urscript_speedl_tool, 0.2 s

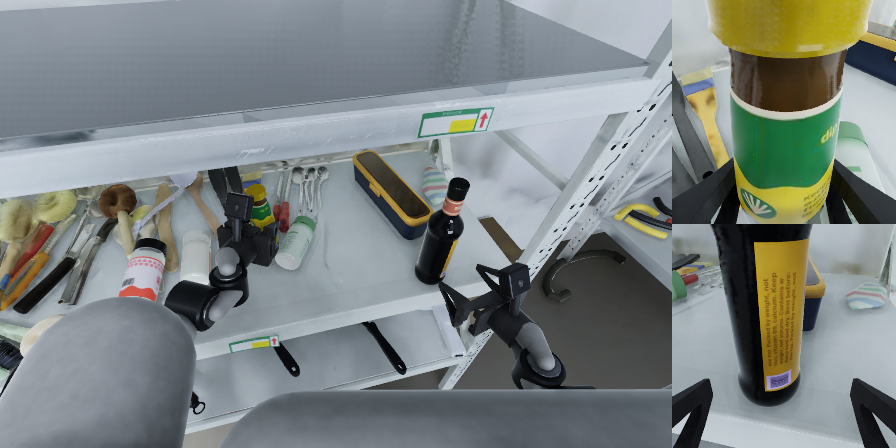R 239 519 359, -43 13 89, 90 -1 43, 87. L -148 495 479, 26 26 93, 96 0 -27, 48. Base. Camera 581, 0 72 70, 100 0 0

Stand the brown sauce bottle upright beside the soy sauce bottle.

speedl(in_tool([0.000, 0.000, 0.000, 0.00, 0.00, 0.00]), a=5) # right
rq_move(6) # right
speedl(in_tool([0.041, -0.004, -0.010, 0.01, 0.01, 0.01]), a=5) # left
rq_move(142) # left
set_base([0.000, 0.000, 0.00])
